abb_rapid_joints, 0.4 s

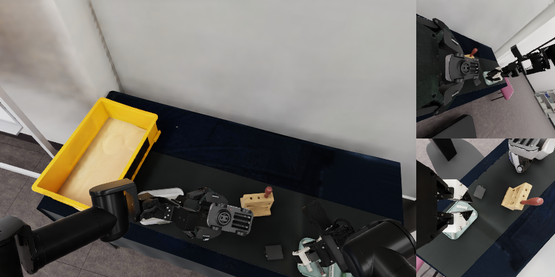R joints -45 -37 75 -76 -49 57 9, 469 -206 49, 15 13 -98, 71 -70 2, 30. L joints -27 39 -65 -68 3 -21 -25, 453 56 193, 31 -78 -55, -90 -5 -44, 76. Camera 179 20 1058, 51 17 -84, 31 -95 0
T_ROB_R: MoveAbsJ [-45.4,-36.7,75.2,-75.7,-49.1,57.4,8.8], vmax, fine, tool0;
T_ROB_R: g_MoveTo 29.7;
T_ROB_L: MoveAbsJ [-27.4,38.7,-64.5,-68.2,2.8,-20.7,-25.3], vmax, fine, tool0;
T_ROB_L: g_MoveTo 76.2;

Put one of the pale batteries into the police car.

T_ROB_R: MoveAbsJ [-45.1,-39.6,73.4,-76.6,-62.3,61.9,-1.9], vmax, fine, tool0;
T_ROB_R: g_MoveTo 28.5;
T_ROB_L: g_MoveTo 35.8;
